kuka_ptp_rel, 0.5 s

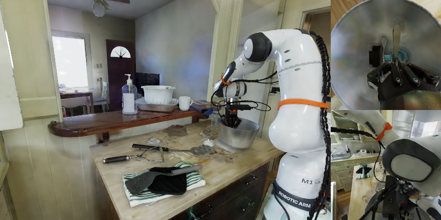R joints -31 22 -18 -112 7 118 -8, 362 -398 81, -20 19 -96, 70 71 0, 8. Camera 16 638 488, 64 -72 -26, -74 -67 3

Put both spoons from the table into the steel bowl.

PTP_REL {A1 0.04, A2 0.06, A3 -0.02, A4 0.14, A5 -0.03, A6 -0.10, A7 0.20}
GRIP(29.9)
